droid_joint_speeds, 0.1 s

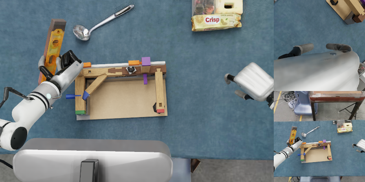R joints 48 -58 -35 -64 -97 86 30, 382 -353 213, -2 28 -96, 72 67 18, 31, tips 3 98 118, -9 126 147, -17 78 93, -35 75 87, -51 83 81. L joints -105 -36 19 -122 17 20 127, 453 212 305, 64 63 -43, 25 -71 -66, 39, tips -1 87 125, 19 122 151, 18 81 75, 34 84 74, 51 87 68. Camera 226 -42 1136, 15 0 -99, 0 -100 0

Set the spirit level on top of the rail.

[0.00, 0.00, 0.00, 0.00, 0.00, 0.00, 0.00, 0.65, 0.000, 0.000, 0.000, 0.000, 0.000, 0.000, 0.000, 0.000, 0.000, 0.000, 0.000, 0.000, 0.000, 0.000, 0.000, -0.71, -0.25, 0.41, 0.01, -0.22, -0.08, 0.32, 1.00, 0.000, 0.000, 0.000, 0.000, 0.000, 0.000, 0.000, 0.000, 0.000, 0.000, 0.000, 0.000, 0.000, 0.000, 0.000]
